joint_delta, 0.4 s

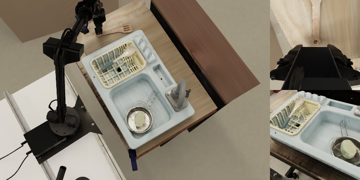R joints 45 32 -9 1 66 63, 290 283 62, -2 -1 -100, -32 -95 1, 47. Camera 110 -278 1031, 16 25 -96, 84 -54 0

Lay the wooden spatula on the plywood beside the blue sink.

R500455458500579499508
